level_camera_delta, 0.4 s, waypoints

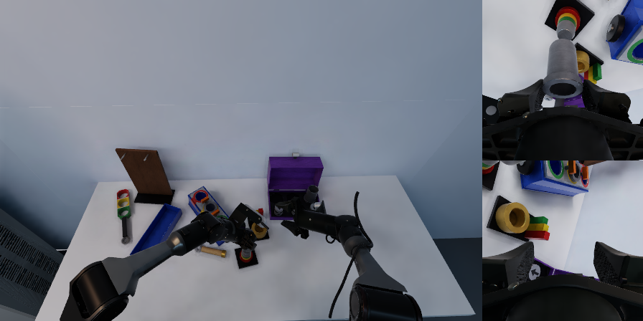R 141 734 417, -67 54 51, -29 -82 49, 65. L 19 755 355, 46 84 30, -70 13 70, 52. Camera 916, 0 74 67, 100 0 0

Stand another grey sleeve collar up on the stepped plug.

R500499501499500500500 L500516490512516511486
